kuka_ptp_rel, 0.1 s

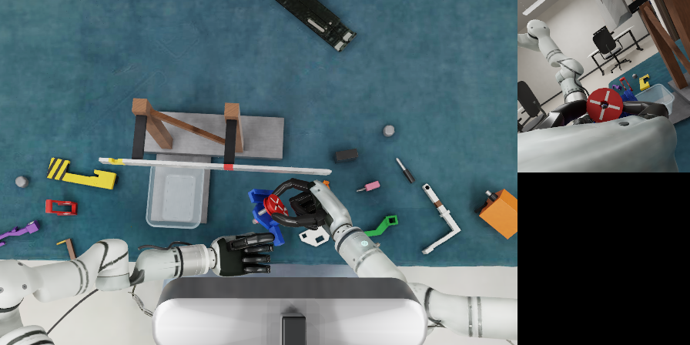R joints 35 -80 31 -127 -9 49 -4, 334 -19 199, 2 100 2, 84 0 -55, 39, tips 1 100 115, -9 131 138, -14 82 80, -29 82 69, -48 84 66. L joints -48 -89 -8 -85 136 30 180, 280 -20 164, 37 -73 57, 7 -60 -80, 17, tips -5 99 107, 14 114 135, 14 82 75, 29 81 63, 47 85 58. Camera 218 13 1135, 19 0 -98, 0 -100 0

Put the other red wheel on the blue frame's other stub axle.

R: PTP_REL {A1 0.19, A2 -0.63, A3 -0.16, A4 0.09, A5 -0.10, A6 0.54, A7 -0.09}
R: GRIP(23.2)
L: GRIP(0.0)
